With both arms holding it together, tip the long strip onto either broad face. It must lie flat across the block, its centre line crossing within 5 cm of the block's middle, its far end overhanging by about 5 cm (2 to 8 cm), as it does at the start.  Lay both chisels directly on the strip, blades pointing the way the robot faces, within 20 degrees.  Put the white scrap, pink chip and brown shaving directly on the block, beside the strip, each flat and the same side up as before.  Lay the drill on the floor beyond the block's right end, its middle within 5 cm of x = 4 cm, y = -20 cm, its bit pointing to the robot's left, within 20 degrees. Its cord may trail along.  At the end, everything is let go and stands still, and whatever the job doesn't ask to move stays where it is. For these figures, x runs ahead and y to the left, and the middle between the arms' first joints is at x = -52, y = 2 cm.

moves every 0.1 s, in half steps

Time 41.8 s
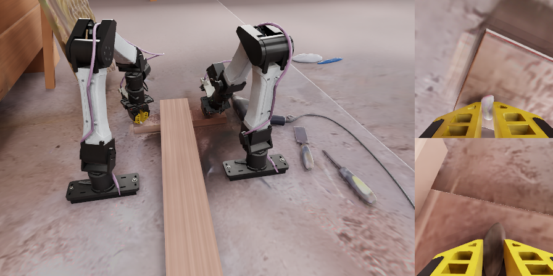C536 R500649505471576559590501543019 L435650487498600503580500559010

R491508492498492504515 L500500500500500500511
R491506492498492504511 L500500500500500500507
R495508491498494504500
R495508491498494504500
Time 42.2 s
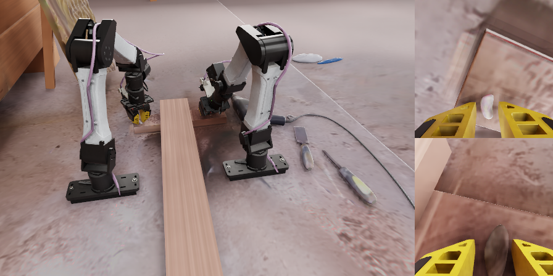C536 R499649505470575559590501544031 L435650487498600503580500559019

R495508491498494504500
R494490490497494503500 L500494500
R494472490497496503500 L500488500
R500444487495496504500 L500480500
